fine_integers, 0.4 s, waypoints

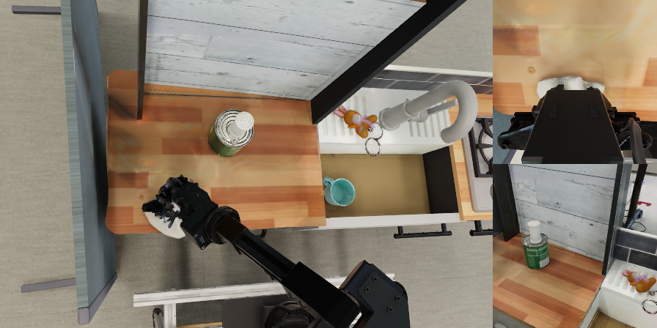R 191 215 20, 2 5 -100, 10 -99 -5, 24. Camera 126 266 710, 21 -24 -95, 4 -97 26
19052,21517,1955,-30852,-1516,-325,2368

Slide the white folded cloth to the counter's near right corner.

21279,14657,1777,-31083,-1504,-235,2396
